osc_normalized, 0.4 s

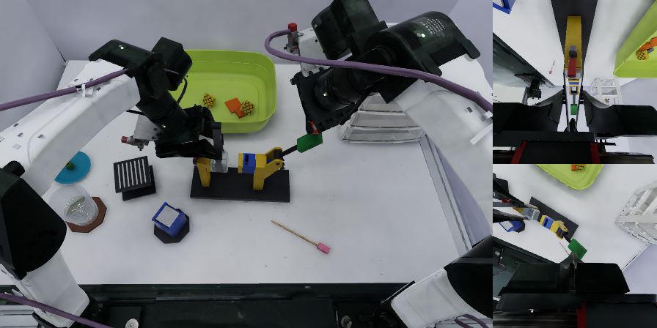R 319 -128 274, 43 22 -88, 46 -89 0, 0. L 328 56 185, -2 -36 -93, 100 -5 -1, 42. Camera -3 6 704, 49 -3 -87, -1 -100 3

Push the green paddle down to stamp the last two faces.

[0.005, 0.001, -0.051, 0.006, -0.008, 0.001, 1.00, -0.004, 0.001, -0.005, 0.000, 0.000, 0.000, 1.00]
